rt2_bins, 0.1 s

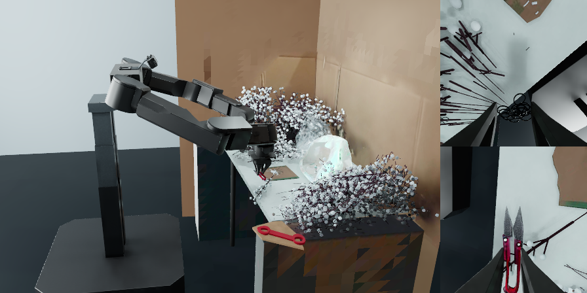R 524 -153 74, -3 17 -99, 98 17 0, 19. L 511 124 76, -3 0 -100, -69 -73 2, 39. Camera 138 -1757 787, 13 93 -34, 99 -13 0

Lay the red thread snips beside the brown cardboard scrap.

0 128 128 128 128 128 128 219 130 118 126 128 128 131 168
